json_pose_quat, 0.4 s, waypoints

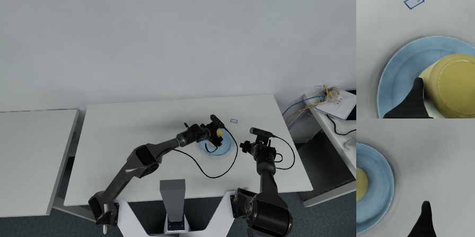R 222 -386 132, 46 -20 -86, -41 -91 0, 59. L 333 -235 77, 33 -53 -78, -85 -53 0, 63. Camera -160 -26 998, 55 -1 -83, -5 -100 -2
{"right": {"position": [0.222, -0.386, 0.132], "rotation": [0.052, 0.944, -0.201, 0.256], "gripper": 0.059}, "left": {"position": [0.333, -0.235, 0.077], "rotation": [0.162, 0.823, -0.459, 0.292], "gripper": 0.063}}

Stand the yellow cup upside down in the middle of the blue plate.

{"right": {"position": [0.222, -0.386, 0.133], "rotation": [0.047, 0.945, -0.201, 0.254], "gripper": 0.060}, "left": {"position": [0.336, -0.232, 0.078], "rotation": [0.160, 0.823, -0.459, 0.295], "gripper": 0.056}}
